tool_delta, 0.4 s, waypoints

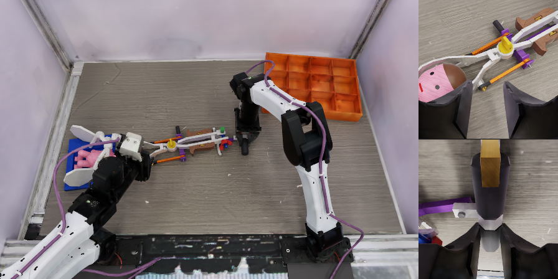R 105 940 520, -6 100 -5, 100 6 -1, 24. L -206 833 416, 31 34 89, 94 0 -33, 37. Camera 962, -1 87 49, 100 2 0

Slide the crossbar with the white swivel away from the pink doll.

R503532497494500496476 L500500500500500500501
